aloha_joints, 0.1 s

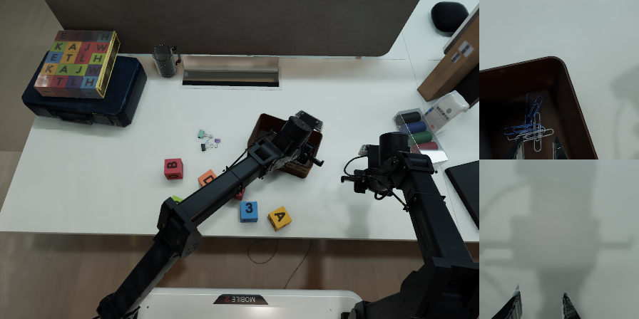R joints -6 96 76 -57 0 -1, 349 -340 103, 18 -2 -98, -9 -100 0, 27. L joints -47 146 141 -37 -3 -8, 468 -174 123, 51 -51 -70, -62 -77 10, 18. Camera 55 -1 895, 42 2 -91, 3 -100 0
[-0.815, 2.546, 2.456, -0.648, -0.047, -0.135, 0.20, -0.106, 1.682, 1.330, -1.002, 0.001, -0.022, 0.31]

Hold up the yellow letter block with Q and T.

[-0.843, 2.418, 2.315, -0.688, -0.065, -0.086, 0.67, -0.106, 1.682, 1.330, -1.002, 0.001, -0.022, 0.32]
